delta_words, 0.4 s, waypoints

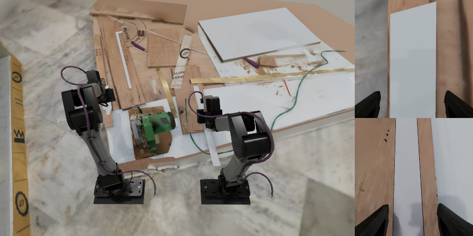R 159 866 524, -10 75 65, 99 0 14, 52. L -380 883 618, -14 89 43, 95 0 30, 66. Camera 903, 2 87 49, 100 -2 0

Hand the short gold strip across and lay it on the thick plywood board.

R left 2 up 69 away 4 tipaway 3 tipleft 1 open 1 L right 6 up 75 away 8 tipaway 3 tipleft 1 open 1
